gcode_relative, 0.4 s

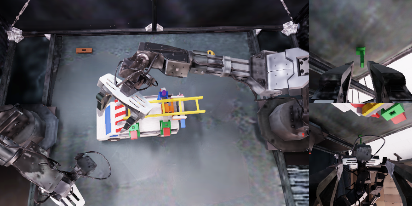R -25 135 223, -45 40 -80, -63 -77 -3, 67. L -220 307 53, -19 17 -97, -69 -73 1, 24. Camera -188 29 822, 34 -2 -94, -3 -100 1

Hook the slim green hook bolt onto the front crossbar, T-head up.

T1 G91 G1 X0.0 Y0.0 Z0.0 A0.0 B0.0 C0.0 S67.9
T2 G91 G1 X-0.1 Y0.6 Z-1.9 A0.0 B0.0 C0.0 S25.0
